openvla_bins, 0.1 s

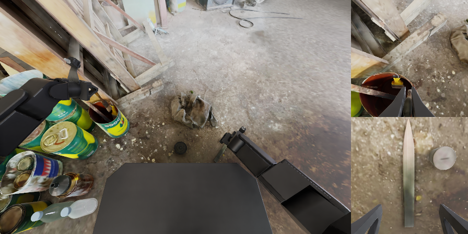R 316 171 705, 11 40 91, 75 57 -34, 69. L -348 -119 510, 16 -23 96, 97 22 -11, 7. Base. Camera 785, 0 -50 -86

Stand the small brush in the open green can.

127 128 128 128 128 129 179 127 129 129 127 128 128 0 128 128 128
